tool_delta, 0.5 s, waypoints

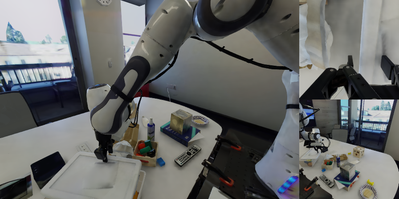R -197 461 428, 0 100 0, -17 0 -99, 50. Camera 590, 0 37 93, 100 0 0

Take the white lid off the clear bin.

R502500499500501501458
